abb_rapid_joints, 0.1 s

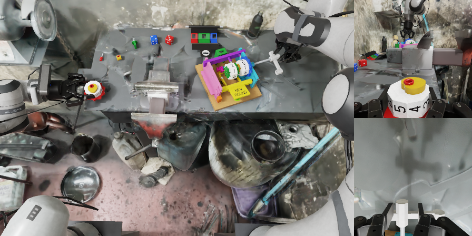R joints -15 39 6 -93 2 137 56, 709 -416 88, 10 6 -99, -93 -36 -12, 42. L joints 70 72 -46 -99 -28 109 134, 558 332 62, 11 -99 -10, -99 -11 0, 63. Camera 72 -2 922, 39 0 -92, 2 -100 1
T_ROB_R: MoveAbsJ [-14.7,39.4,5.5,-92.5,1.6,136.9,56.2], vmax, fine, tool0;
T_ROB_R: g_MoveTo 42.0;
T_ROB_L: MoveAbsJ [70.5,71.5,-46.0,-99.0,-27.6,108.6,134.5], vmax, fine, tool0;
T_ROB_L: g_MoveTo 62.9;

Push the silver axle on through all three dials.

T_ROB_R: MoveAbsJ [-14.4,41.5,5.5,-90.5,1.2,137.3,55.9], vmax, fine, tool0;
T_ROB_R: g_MoveTo 42.1;
T_ROB_L: g_MoveTo 22.3;
